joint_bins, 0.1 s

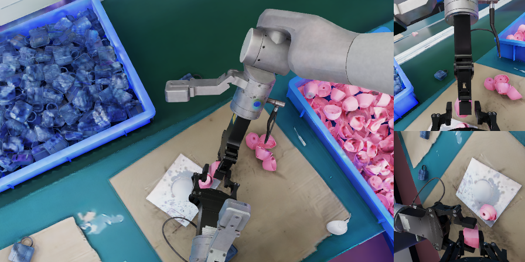R joints 91 35 -127 -74 82 40 58, 361 -121 90, -39 54 -75, 67 -38 -63, 21. L joints 6 15 55 -108 3 23 18, 352 -108 84, 79 -54 -29, -60 -76 -23, 38. Camera 169 26 1011, 29 -14 -95, -45 -89 0

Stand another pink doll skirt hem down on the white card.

128 128 128 128 128 128 128 35 128 128 128 128 128 128 128 87
